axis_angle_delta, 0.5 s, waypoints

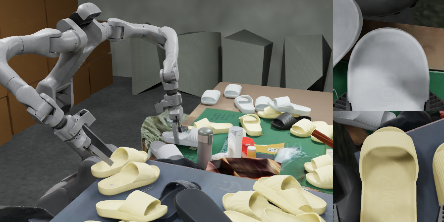R 307 -445 178, 32 55 -77, 87 -50 0, 119. L 443 112 51, 17 2 -99, -11 99 0, 91. Camera 1026 -1664 879, -32 88 -34, 94 34 0

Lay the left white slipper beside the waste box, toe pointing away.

right position: 0.0 0.0 0.0
left position: 0.2 0.0 5.0; rotation: -0.09 -0.54 -0.83 0.5; gripper: 8.4
